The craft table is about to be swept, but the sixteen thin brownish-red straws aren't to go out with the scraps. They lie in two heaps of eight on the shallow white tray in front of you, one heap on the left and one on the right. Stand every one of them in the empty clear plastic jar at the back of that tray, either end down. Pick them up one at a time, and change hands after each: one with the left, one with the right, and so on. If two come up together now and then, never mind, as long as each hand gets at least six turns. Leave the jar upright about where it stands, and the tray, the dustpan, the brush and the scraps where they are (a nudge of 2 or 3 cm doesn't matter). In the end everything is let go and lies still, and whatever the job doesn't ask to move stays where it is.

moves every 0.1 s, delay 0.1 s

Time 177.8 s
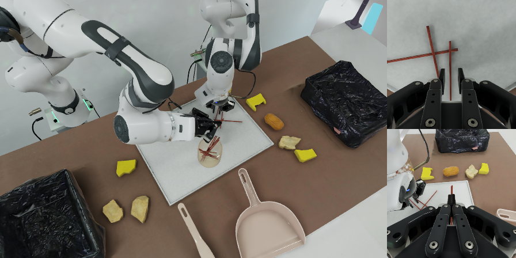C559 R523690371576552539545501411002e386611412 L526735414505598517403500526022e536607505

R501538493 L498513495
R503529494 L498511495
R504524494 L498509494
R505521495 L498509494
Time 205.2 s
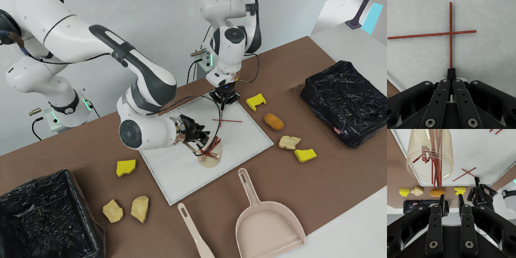C559 R509700372554573542443495582027e385611412 L533739423498599488401499515002e533605525

R463502511496511510500 L502445486521495499499
R463505510496511510500 L502436478522490501499
R464508510495511510500 L501434468519482506499
R464509510495511510500 L499439459516475510499
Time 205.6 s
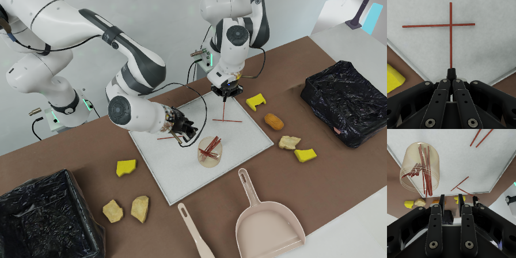C559 R500701375550580533452494587027e377607419 L534723423499600509400498508002e533605524

R466511511495511509500 L497449451511469514499
R466513512496511508500 L493456447507464519499
R467515512496511508500 L489461445505461522499
R468517511495511508500 L488463445505459523499
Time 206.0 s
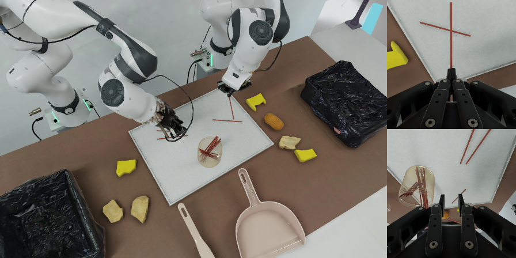C559 R490705377544587523463494593027e370605424 L535705413485597518404490475002e536605516

R469519510495511507500 L486464444506458523499
R470521510495511507500 L484465443507458524499
R471524509496510506500 L481468442510459524499
R472525508496510506500 L480470441511460525499
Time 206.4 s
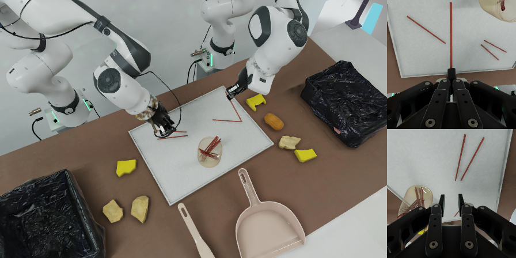C559 R481711381539591514474496596027e365604429 L532694400459591511428476435002e540606508

R473528506496508505500 L477472439514462526499
R475531505496508505500 L476474437515463527499
R477534503497506504500 L471477436517466527499
R480536502498505503500 L468479434518468527499
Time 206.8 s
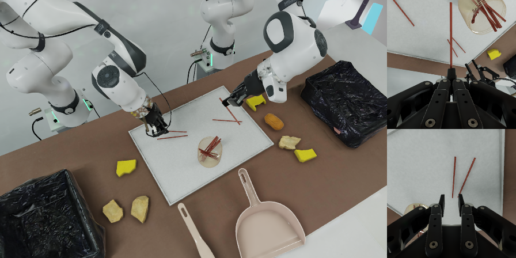C559 R474721384535593507482499598027e363604431 L526686387436577503467476409002e544609500

R485532500499503502500 L462482434518472525499
R492529499 L456485434517475524499
R499520499 L453489439513481520499
R505513498 L453493443510485516499
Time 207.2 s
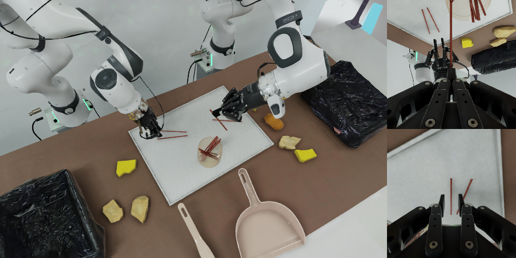C559 R467729385533594503485502599027e364604431 L515681372421561496499492400002e548613490

R507508498 L461496452505489511499
R508505498 L469497459502491508499
R508504499 L482497468500493506499
R508504499 L491496475498495505499
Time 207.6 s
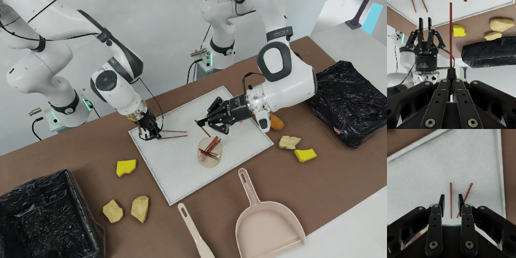C559 R467731384532595503486502599027e365604431 L504681364416554495507502400002e548617483

R508504498 L496496479498495504499
R508503498 L498496480497496504499
R507501497 L498496481497496504499
R505500498 L498496481497496504499
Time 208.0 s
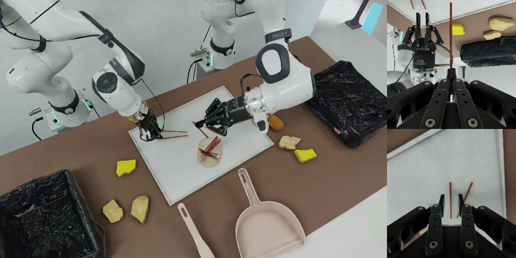C559 R468732385533594505486500599027e366604430 L503680362415553494509503400002e548618482

R502499498 L498499484497497502499
L499501488498498501499
R498498500 L499501493
R498498500 L499500498
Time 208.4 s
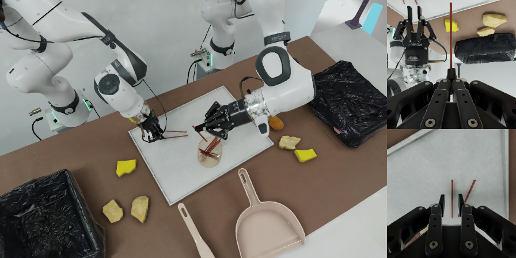C559 R470732384533594505485500599027e368604429 L503680358414551490512501401002e548618481

R498498501
R498498501
R498498501 L501499502
R498498501 L501499502
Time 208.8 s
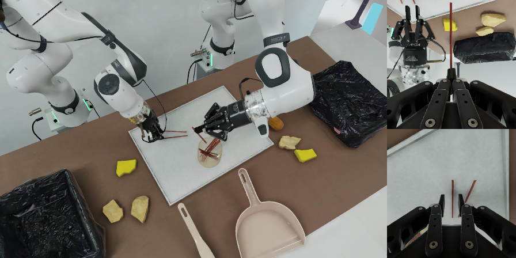C559 R469732384533594505486500599027e368604429 L502680357414551490512501401002e548619480

R498498501 L500499502
R498498501 L500499502
R498498501 L500499502
R498498501 L500499502
R498498501 L500499502
R498498501 L500499502
R498499501 L500499502
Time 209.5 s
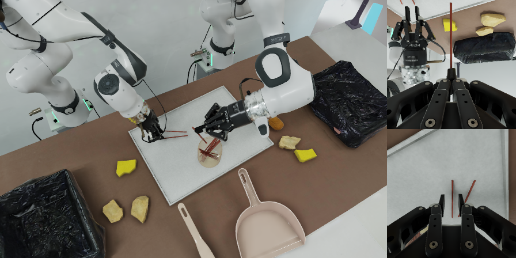C559 R469732384533594505485500599027e367604429 L503680357414551490512501401002e548619480

L500499502
R498501501 L500499502
R498501501 L500500502
R498501501 L500501502
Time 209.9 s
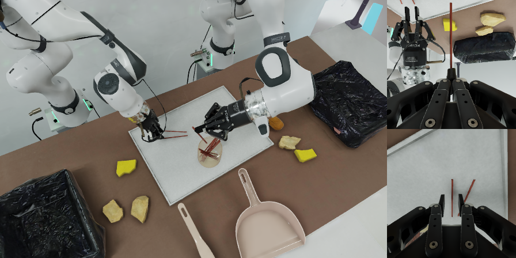C559 R469732384533594505485500599027e367604429 L503680357414551490512500401002e548619480

R498501500 L500501502
L500501502
L500501502
L500501502
L500501502
L500501502
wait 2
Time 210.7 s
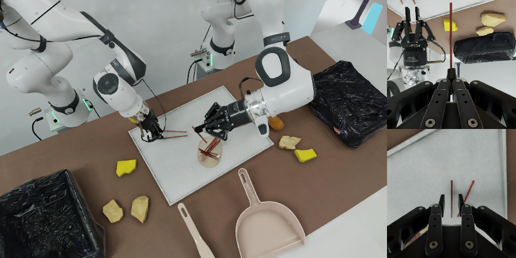C559 R469732384533594505485500599027e367604429 L502680358414551490512501401002e548619481

hold
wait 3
R501506501 L503510500
R503510501 L505519500
R503514501 L508531500
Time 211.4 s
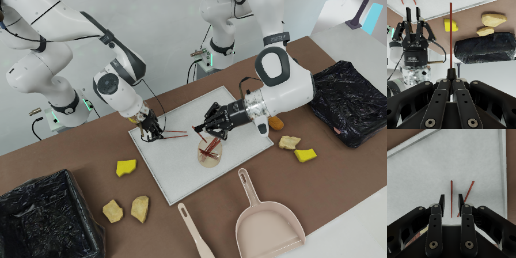C559 R469732384533594505485500599027e367604429 L503681358414551490512501401002e548618481

R504517501 L510539499
R506517501 L510543497
R507518501 L510545495
R508516501 L509543493
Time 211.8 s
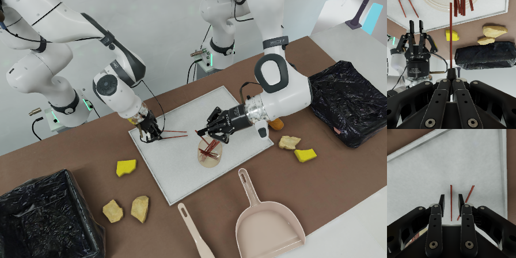C559 R467734384533594504485500599027e368604429 L506693360415552490512501401002e548619480

R508514501 L507538492
R508512502 L505528491
R509510502 L504523491
R509509502 L504519491
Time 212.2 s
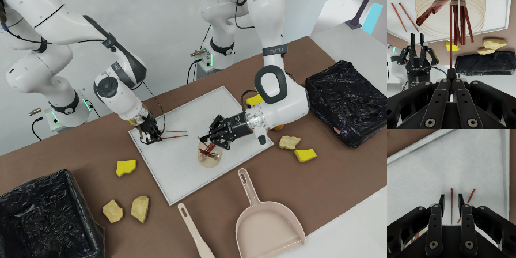C559 R467736384533594505485500599027e369604428 L508702360415552491512501401002e550621477

R509509502 L503517492
R509509502 L503514492
R508509502 L502513492
R507507501 L502512492
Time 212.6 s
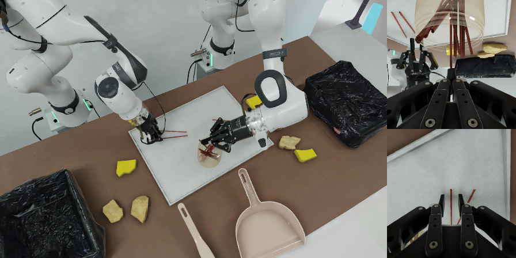C559 R468737385533594504485501599027e370604428 L509706360415552491512501401002e550622476

R507504499 L502513492
R505500498 L502511492
R503499498 L502511491
R501500499 L501510491
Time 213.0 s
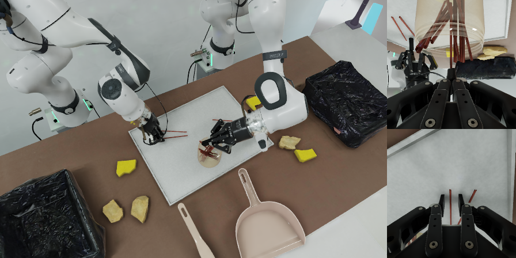C559 R469739385533594505485500599027e372605426 L509708360415552491512501401002e551623475

L501508491
R499501499 L500506491
L500505492
L500504492
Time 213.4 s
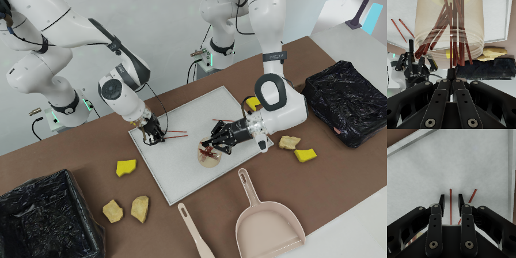C559 R470739385533594505485500599027e373605426 L509709360415552490512501401002e551624474

L500504492
L500502493
L500500493
L499498495
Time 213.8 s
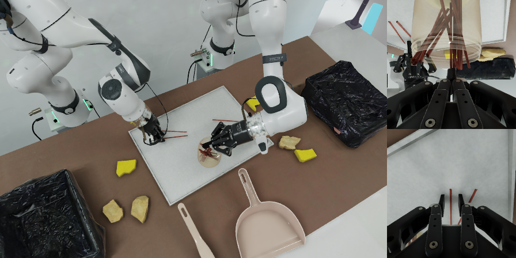C559 R470739385533594505485500599027e373605426 L510711359415551490512501401002e551624473

L499497497
L499498500
hold
L500499502
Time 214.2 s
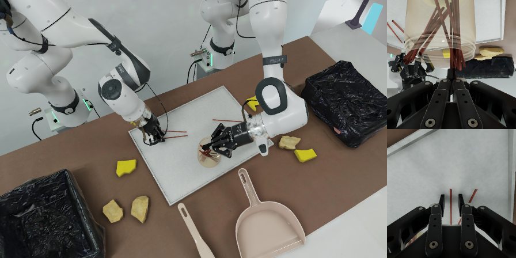C559 R470739385533594505485500599027e373605426 L509710358414551489512500401002e552625473

L500500502
L500500502
L500500502
R500502500500501500473 L500500502501501499526
R500502500500501500473 L500500502501501499526
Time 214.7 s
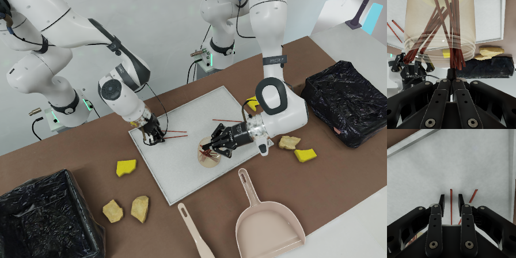C559 R470739384533594505486500599026e373605426 L509710358414551489512500401003e552625473

R500502500500500500474 L503491506501501497524
R499502500500500500490 L507483510501502495512
R498502500 L514477518501502491500
R498502500 L520474526501503487500
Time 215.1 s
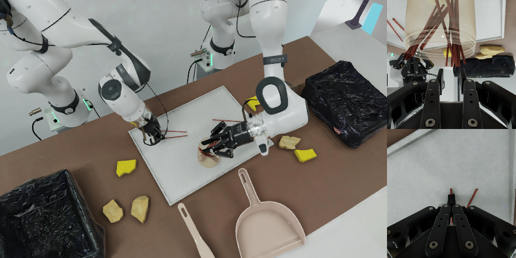C559 R470739384534594505486500599002e373605426 L510708358415551490511500401027e552625473

R498495500500500501500 L525477533500503485500
R498489500500500502499 L527482538500503484500
R499476498498500510499 L528491543501502483500
R500463497497500518499 L528497546501502483500
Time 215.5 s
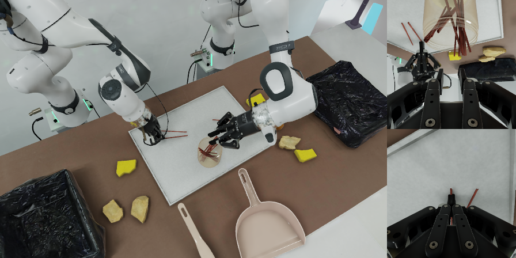C559 R470739384533594504485501599002e373605426 L516702363421561493507498400027e550620479

R503446493496493522498 L527502546501502483500
R504433488494487522498 L528505546501502483500
R508427480492474515498 L528508545501502483500
R510427475492465509498 L528510543500502483500
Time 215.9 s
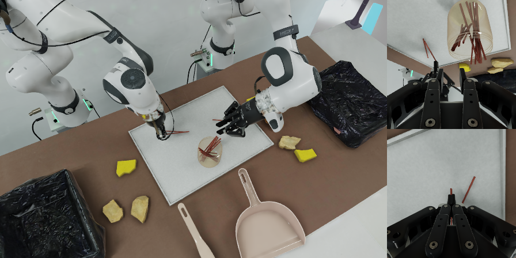C559 R473728384513599505473499596002e372605426 L523702373430571496503498400027e548615487

R512435474492457500498 L528513542500502483500
R512442473492452494498 L528514541500502484500
R511449473491450490498 L527517541499502484500
R512453477492449487498 L528518540499503484500
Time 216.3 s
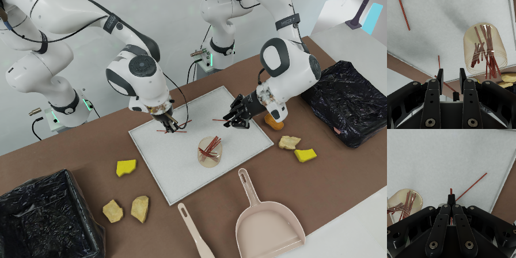C559 R480711377513599504433506574002e371605426 L530705382440580500500499400027e546612493

R513455482491449485498 L527521540499503484500
R516456484489449483498 L527522540499504485500
R518457486486449481498 L526525539498504486500
R520459488484449480498 L525527538498504486500
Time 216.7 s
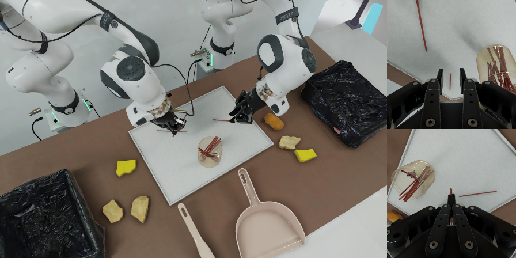C559 R486702370527596507407524527002e371605425 L537711390451587502497501400027e545609498

R522461490482449479498 L524531537498504487500
R523462491480450479498 L523533536498504488500
R526464491477451479498 L521536533498504490500
R528466492475452478498 L520538530498503492500
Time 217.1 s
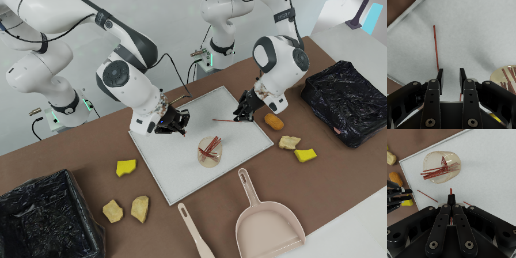C559 R493694366544589510416545470002e371605424 L543721398460592504495502400027e544608501

R532469493473454478498 L516534525498503494500
R534471494472455478499 L514529520498502495500
R537473496470456477498 L510519515498502496500
R540473498469457477498 L508511510499502497500
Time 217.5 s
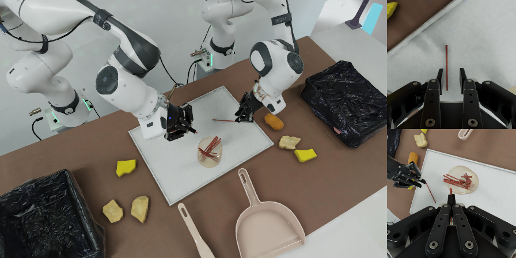C559 R502687363559580512454545423002e372605422 L546731403463593503494501400027e544608501

R544475502468461478499 L506505507499502497500
R547476505467463478499 L506503505499502498500
R547479511472470481498 L506503505499502498500
R546481515476476484499 L506503505499502498500
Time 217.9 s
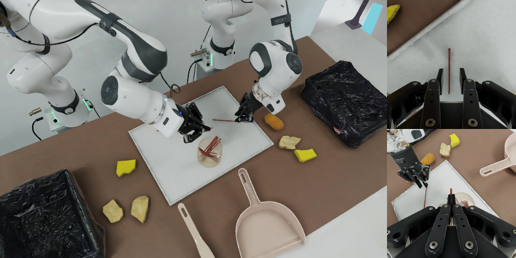C559 R514684362571569514499521402002e378607420 L546732404464593504494502400027e544608501

R538483516484484488499 L506503505499502498500
R532483515489489491499 L504502504
R520482511494494494499 L501501503
R512481507497497496499 L499499502
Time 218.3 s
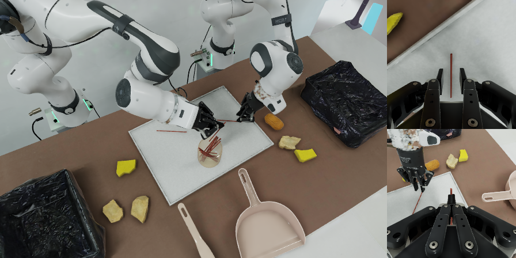C559 R525684366575564515518502402002e383609418 L548733405465594504493501400027e544608501

R506481505499498497498 L498498501
R504481505500499497499 L498497501
R503481505 L499497501
R503482506 L500497501
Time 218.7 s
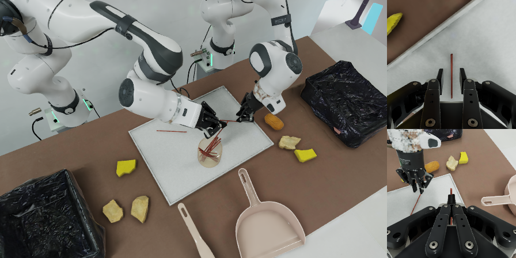C559 R526684366576564515520500402002e384609418 L548734405465594504492501400027e544608501

R502484505 L500498501
R499488505 L500498502
R497492503
R495496502
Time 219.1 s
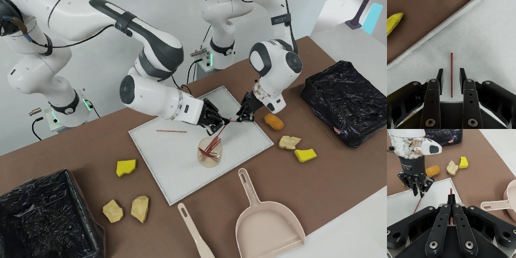C559 R528680367577562515520499402002e384609418 L548733405466594503492500400027e544608502

R495498501
R495500502
R495502502
R496503502
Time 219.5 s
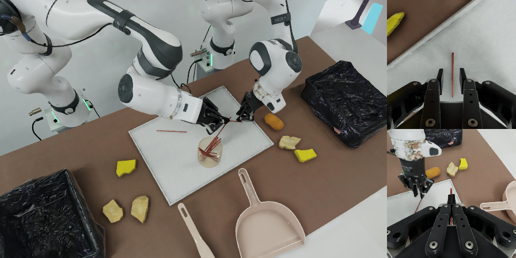C559 R528679367577561515520499402002e384609418 L548733405466594503492500400027e544608502

R497503502
R498502502
R498500501
R499500501
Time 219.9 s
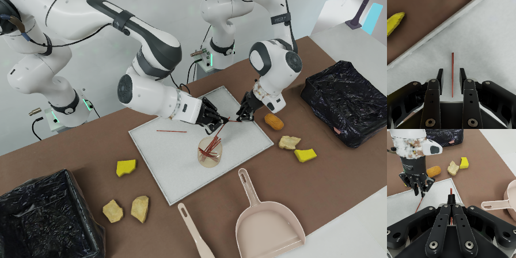C559 R527680367577562516520500402002e383609418 L548733405466594503492500400027e544608502

hold
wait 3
R499508499 L499505498
R498517499 L497510497500500499500
R495528498499500501499 L497513497
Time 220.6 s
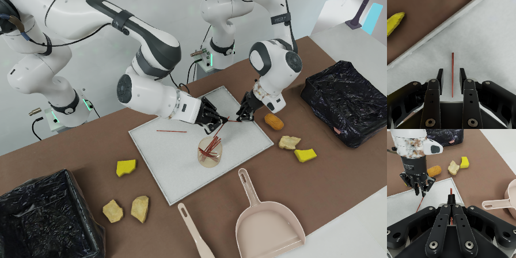C559 R527680368577562516520501402002e383608418 L548733406466594503492501400027e544608502

R494537496 L498516496
R494542494 L499517496
R496546493497499500499 L500517495
R497545493497499500499 L500515494
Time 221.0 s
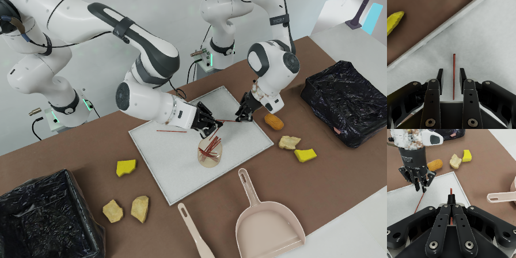C559 R523689369576562517520503402002e383609418 L547735406466594503492501400027e544608502

R499542492497499500499 L500513494
R501532492497500500499 L500511494
R502527493497500500499 L499510494
R503523493496500500499 L499509494
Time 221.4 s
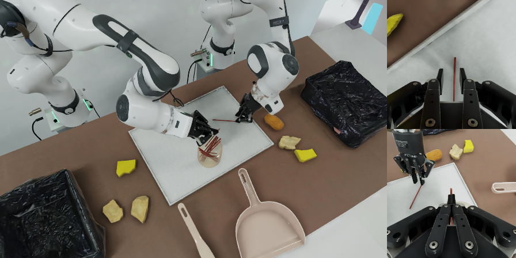C559 R521700368576563517520503402002e386610416 L547737406466594503492501400027e544609501

R503521494496499499499 L499509494
R503518494496499499499 L499509494
R503516493497499499499 L499509494
R504515493497499500499 L499508494
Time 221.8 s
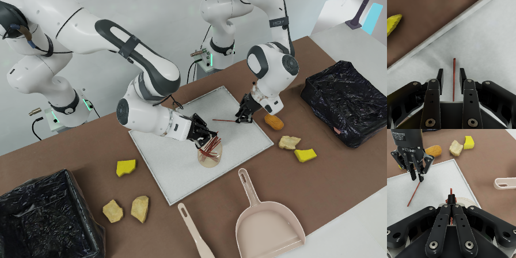C559 R520704368576563517520503402002e387610416 L547737406467594503492501400027e544609500

R504515493497499500499 L499506495
R505514494497499500498 L499503496
R505514494497499500499 L500500496
R505513494497499499499 L500501497
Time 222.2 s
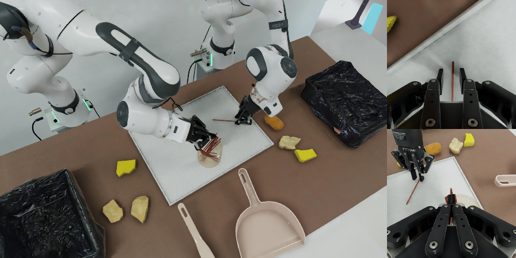C559 R519706368576563517520503402002e387611415 L547739405467594503492501400027e545609499

R505511494497499499499 L500502497
R505510494496499499499 L500502498
R505508494496499500499 L500502499
R505508494497499500499 L500502499
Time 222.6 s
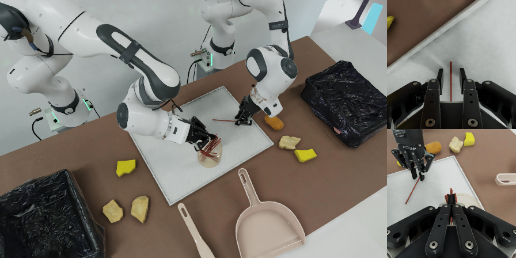C559 R519708368576563517520503402002e388611415 L547739405467594503492501400027e545609498

R505507494497500500499 L500502500
R505507494497500500499 L500502500
R506507494 L500502500
R506504496 L500502500
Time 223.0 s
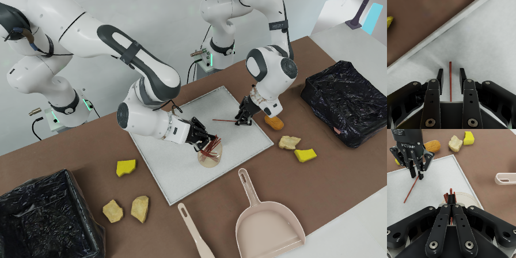C559 R519709368576563516520501402002e388611415 L547739405467594503492501400027e545609498

R506501496 L500502500
R506499496 L500502500
R504498497 L500502500
R502498499 L500502500
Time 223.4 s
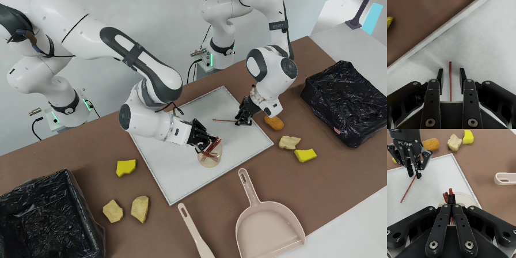C559 R520710367576563516520500402002e390612414 L547739405467594503492500400027e545609498

L500502500
L500502500
L500502500
L500502500
R499500501500500500526 L500502500500499501473
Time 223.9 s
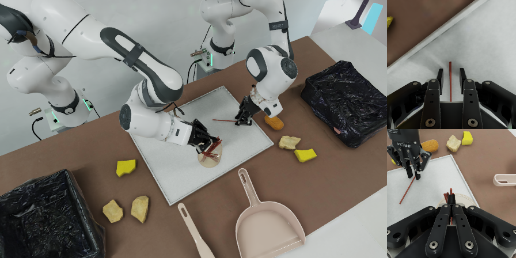C559 R521709366576563515520500402002e390612414 L547739405467594503492500400027e545609498

R499500501500500500526 L500502500500499501473
R499500501500500500525 L500502501500499501475
R499500501500499500512 L500502503500500501491
L500502503
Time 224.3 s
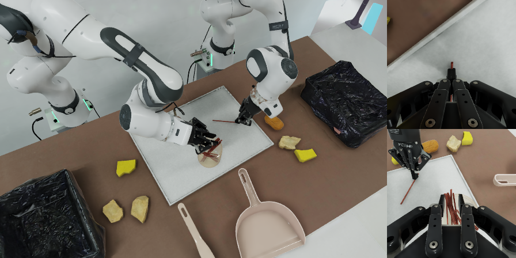C559 R521709366576563515520500402027e390612414 L547739404467594503492500400002e545610498

L500502503
L500502503
L500502503
L500502503
L500502503
L500502504
R494491503500500503500 L500502504
R490483505500501505500 L500502504
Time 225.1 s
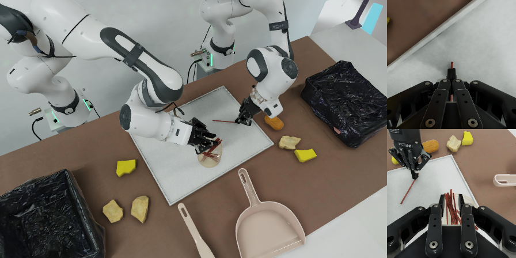C559 R521709366576563516520500402027e389612414 L547739404467594502492500400002e545610498

R481476510500502509500 L500502504
R473472514501504511500 L500502504
R465475520501505513500 L500495503500499500499
R459481524500505515500 L500489503500499499499
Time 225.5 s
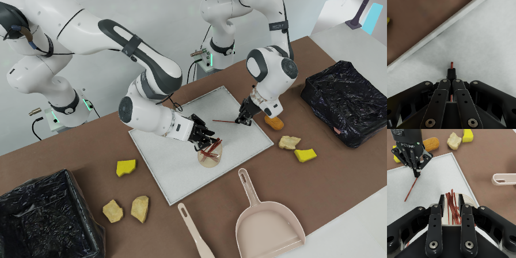C559 R517704367571569514519501402027e385610417 L547739404467594502492500400002e545609498

R456489526500506516500 L501476502499500490499
R455494526500506516500 L501463500498500482499
R455499525500506515500 L502444496495505476499
R455502525500506515500 L500429493491510473499
